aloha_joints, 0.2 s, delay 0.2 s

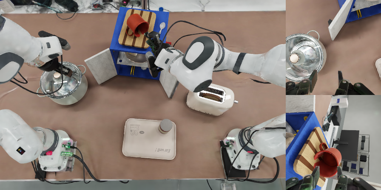R joints 28 -8 25 -127 -123 157 41, 419 -3 410, 82 51 -28, 20 21 96, 36. L joints -42 -56 5 -153 7 108 -14, 264 363 372, 16 -7 -98, -41 -91 0, 40. Camera -89 23 1036, 35 0 -94, -1 -100 0
[-0.726, -0.972, 0.084, -2.668, 0.126, 1.887, -0.247, 0.48, 0.485, -0.142, 0.433, -2.225, -2.139, 2.732, 0.720, 0.42]

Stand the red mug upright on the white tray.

[-0.726, -0.972, 0.084, -2.668, 0.126, 1.887, -0.247, 0.47, 0.487, -0.139, 0.422, -2.253, -2.396, 2.635, 1.022, 0.42]
